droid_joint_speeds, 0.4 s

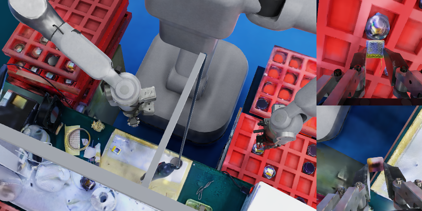R joints -148 -55 96 110 13 -37 -59, 361 -68 66, 0 3 -100, 81 58 1, 22. L joints 131 0 -58 -116 49 -32 44, 230 411 -34, 0 -1 -100, -32 95 -1, 24. Camera 736 191 1313, -35 -15 -92, -40 92 0

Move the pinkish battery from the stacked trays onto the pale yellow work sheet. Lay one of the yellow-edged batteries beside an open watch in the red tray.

[-0.01, -0.40, 0.02, -0.40, 0.02, 0.18, -0.09, 0.83, 0.00, -0.29, -0.04, 0.13, 0.28, -0.24, -0.14, 0.85]
